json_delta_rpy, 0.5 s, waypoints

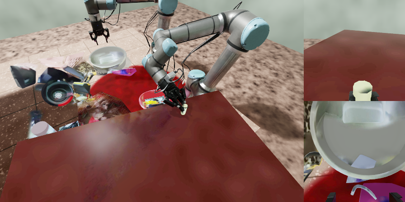R 452 -369 313, 0 0 -100, -99 11 0, 72. L 344 472 327, -8 92 -38, 100 9 0, 21. Camera 693 720 874, -34 -53 -78, -84 55 0

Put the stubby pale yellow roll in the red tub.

{"right": {"position": {"x": 0.1, "y": 0.1, "z": 0.1}}, "left": {"position": {"x": -1.1, "y": -1.2, "z": 39.7}, "rotation": {"roll": -0.7, "pitch": 0.6, "yaw": -0.1}, "grip": 0.00}}
